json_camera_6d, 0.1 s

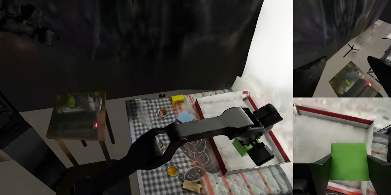R 368 159 729, 50 37 78, 38 72 -59, 51. L -400 -265 839, 45 -8 89, 81 45 -37, 86. Camera 769, 0 -64 -77
{"right": {"position": [0.368, 0.159, 0.729], "rotation": [0.778, -0.589, -0.217, 0.379, 0.717, -0.585], "gripper": 0.051}, "left": {"position": [-0.400, -0.265, 0.839], "rotation": [0.370, -0.890, -0.267, 0.813, 0.449, -0.371], "gripper": 0.086}}

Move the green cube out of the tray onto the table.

{"right": {"position": [0.343, 0.160, 0.728], "rotation": [0.780, -0.587, -0.216, 0.377, 0.717, -0.586], "gripper": 0.044}, "left": {"position": [-0.400, -0.265, 0.839], "rotation": [0.370, -0.890, -0.267, 0.813, 0.449, -0.371], "gripper": 0.086}}
